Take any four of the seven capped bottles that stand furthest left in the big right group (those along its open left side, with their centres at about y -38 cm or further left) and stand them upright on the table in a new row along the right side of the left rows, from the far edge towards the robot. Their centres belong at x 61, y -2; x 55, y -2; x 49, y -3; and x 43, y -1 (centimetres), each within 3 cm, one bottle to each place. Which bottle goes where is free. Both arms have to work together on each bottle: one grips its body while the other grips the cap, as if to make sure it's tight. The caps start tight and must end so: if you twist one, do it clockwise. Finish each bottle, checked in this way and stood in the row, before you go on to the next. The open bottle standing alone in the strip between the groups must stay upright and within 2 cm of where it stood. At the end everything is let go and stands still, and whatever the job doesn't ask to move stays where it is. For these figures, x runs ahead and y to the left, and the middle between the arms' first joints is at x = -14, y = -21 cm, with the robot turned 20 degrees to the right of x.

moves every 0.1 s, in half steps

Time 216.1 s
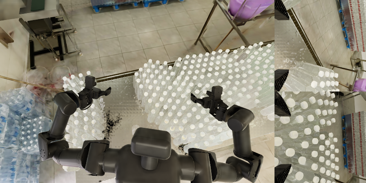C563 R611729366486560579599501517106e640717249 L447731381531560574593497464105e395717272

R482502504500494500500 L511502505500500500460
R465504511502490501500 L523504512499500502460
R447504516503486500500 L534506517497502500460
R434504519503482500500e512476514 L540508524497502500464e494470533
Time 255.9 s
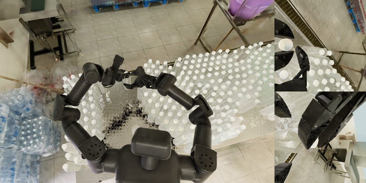C563 R485740399424550543549501587101e595706316 L486721400538571560585499447028e411696313

R562494473 L430532494500492503490e452496453
R567492469 L423534494500492503490e452492450
R565494468 L421536492499492504490
R562494466 L424538489498490503490
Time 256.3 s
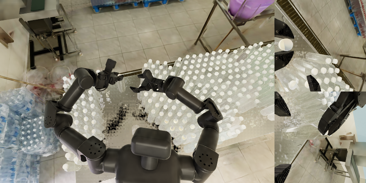C563 R497738391424550542549500587105e609707310 L472728398535571561587499451028e402696303

R563496464 L425534490499490502490
R563496461 L424534492500492503490
R560496462 L423534491500492503490
R557498459 L424534489500492503490
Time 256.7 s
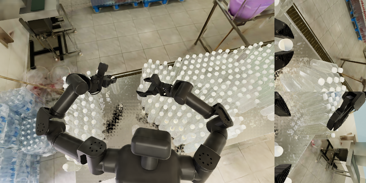C563 R509738382425550542549500587105e620707301 L460733396533570563589499454028e395694293

R558498458 L424534489500490503490
R558496458 L423536491499490504490
R557496459 L424536489498492503490
R555496461 L425538490498492503490
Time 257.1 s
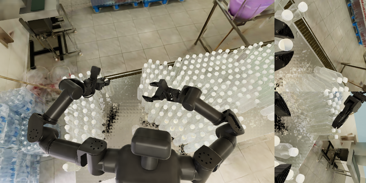C563 R519737372425550542549500587105e630705292 L447739394530570564591499459028e390691284

R550498465 L434540492499494504490
R538498475e527500460 L449534492499496504490
R530498480e520500465 L460532493
R527498483 L466530495
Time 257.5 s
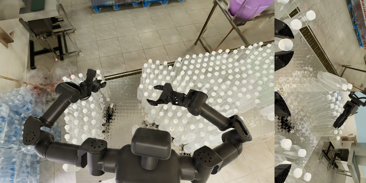C563 R525737367425550542549500587105e635704285 L440744394529570565591499460028e388688279

R527498487 L468528497
R519498491 L471520499
R516498495 L478516499
R516496495 L483516500
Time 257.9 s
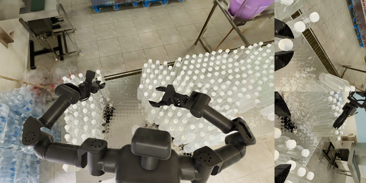C563 R529737364425550542549500587105e638703281 L438747393529570565591499460028e388688278

R516498495 L484518498
R515498496 L484516498
R514498495 L484514498499496502523
R515496496 L483512500499496502523
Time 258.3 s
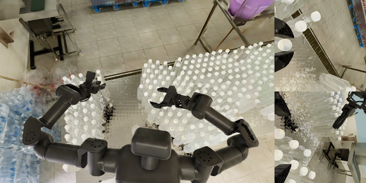C563 R531737362425550543549500587105e640701278 L438749394529570565592499460037e388688278

R511498498 L484512498499496504519
R508498503 L484514495496496505508
R505498504 L486514492
R505498504 L486514495
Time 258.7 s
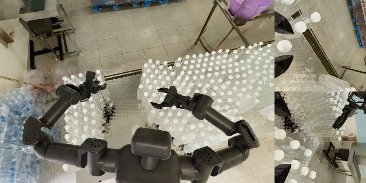C563 R532737362425550543549500587105e640701277 L437749394529570565592499461050e388688278

R505498504 L485512497
R503498502 L488510496
L494508495
L495506496
